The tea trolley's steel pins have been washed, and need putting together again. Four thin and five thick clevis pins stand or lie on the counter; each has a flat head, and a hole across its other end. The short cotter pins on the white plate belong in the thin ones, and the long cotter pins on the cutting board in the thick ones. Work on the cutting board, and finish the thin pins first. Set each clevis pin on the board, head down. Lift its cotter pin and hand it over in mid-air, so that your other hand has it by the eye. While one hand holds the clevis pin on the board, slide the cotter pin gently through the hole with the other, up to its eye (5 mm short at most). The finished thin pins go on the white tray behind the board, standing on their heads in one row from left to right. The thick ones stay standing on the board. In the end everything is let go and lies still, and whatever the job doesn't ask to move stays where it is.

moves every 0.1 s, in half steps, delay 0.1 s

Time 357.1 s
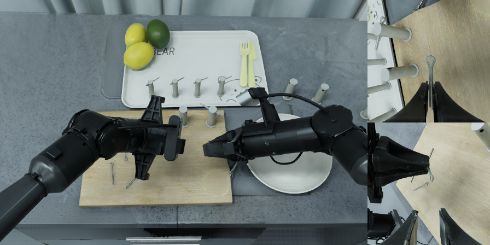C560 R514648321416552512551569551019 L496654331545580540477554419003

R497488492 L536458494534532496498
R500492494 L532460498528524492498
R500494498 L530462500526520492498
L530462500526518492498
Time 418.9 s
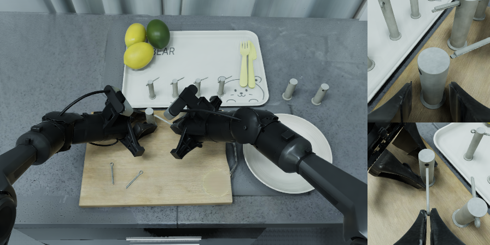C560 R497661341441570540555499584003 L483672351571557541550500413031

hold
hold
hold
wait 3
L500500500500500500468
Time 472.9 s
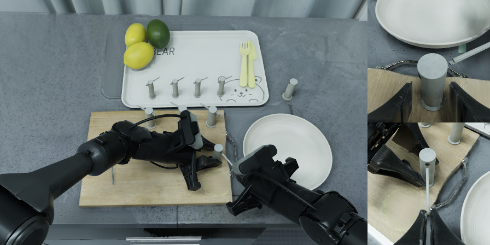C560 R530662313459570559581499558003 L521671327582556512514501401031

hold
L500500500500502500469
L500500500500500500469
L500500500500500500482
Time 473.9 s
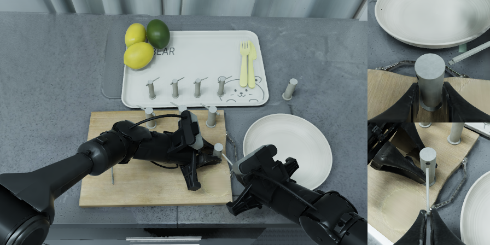C560 R530662313459570559581499558003 L521671327582556512513503401018

L498506498
L498506500
L498506498
L498506498
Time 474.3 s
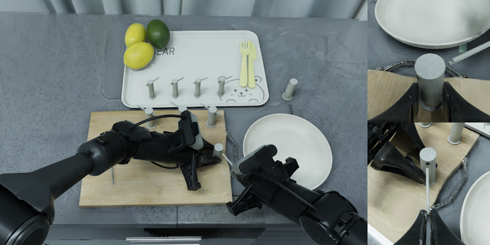C560 R530662313459570559581499558003 L521671327582556513513503401018

L498506498
L498504500
L498504500
L498504498
L500504498
L500504498
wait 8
R498498502
R498498504
R498496506
R498494506
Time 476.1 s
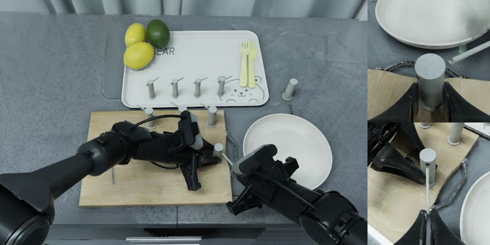C560 R530662313459570559581499558003 L521671327582556513514502401018

R498498504
hold
R498504500
R498504500
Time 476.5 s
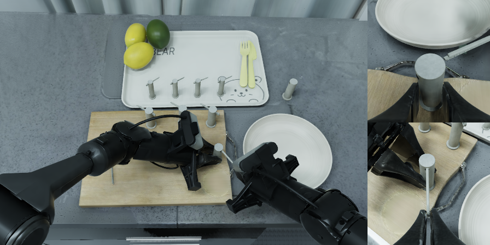C560 R530661314458569559581499558003 L521671327582556513514502401018

R498504502
R498504502
R496504504
R496502504
R496500504
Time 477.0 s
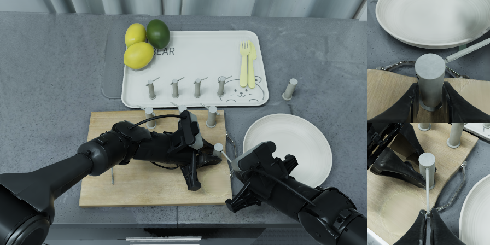C560 R529661314459570558581499558003 L521671327582556513514502401018

R496498504
R498498502
hold
hold
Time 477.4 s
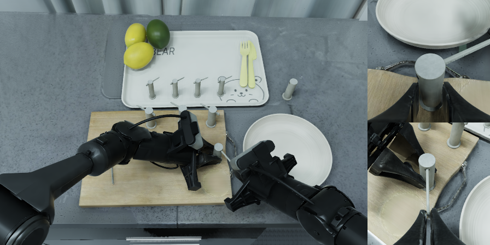C560 R529662315459570558581499558003 L521671327582556513514502401018

R494498506
R491498511
R491498513
R491498513
R489498513
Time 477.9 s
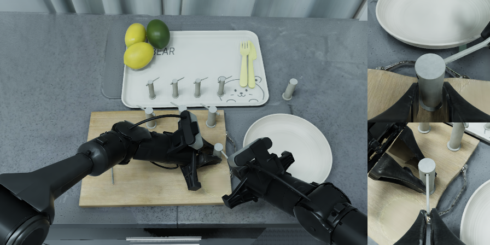C560 R528662316459570558581499558003 L521671327582556513514502401018

R491498511
R491498513
R489498513
R491498511
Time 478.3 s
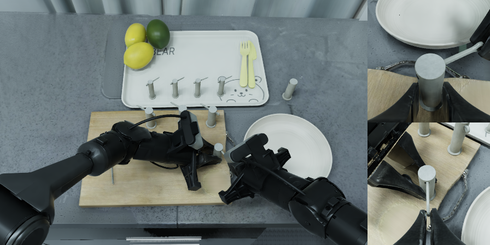C560 R526662319459570558581499558003 L521671327582556513514502401018

R491498511
R491498511
R491498511
R491498511
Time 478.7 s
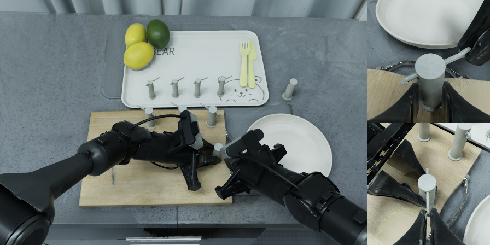C560 R525662321459570558581499558003 L521671327582556513514502401018

R489498511
R491498509
R493498509
R493500509
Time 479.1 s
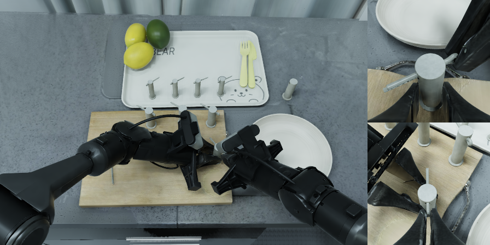C560 R524662323459570558581499558003 L521671327582556513514502401018

R493500509
R492500507
R500500500
R500500500
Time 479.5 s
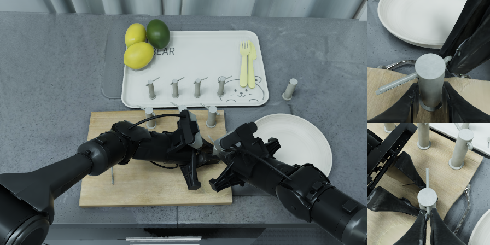C560 R523662324459570558582499558003 L521671328582556513515501401018

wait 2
R500500500500500500514
R500500500500500500510
R500500500500500500506
R500496500
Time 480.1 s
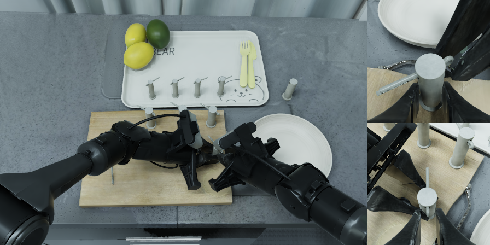C560 R523662324459571558581499558013 L521671328582556513515502401018

R500496500
R500496500
R500496500 L502502498498502500514
L502502498498502500511
L502500498498502500509
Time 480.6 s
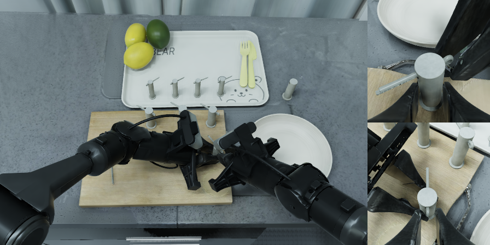C560 R523662324459571558581499558012 L521672327582556513514502401024

L502484504
L502486504
L502486504
R517490477 L478476499
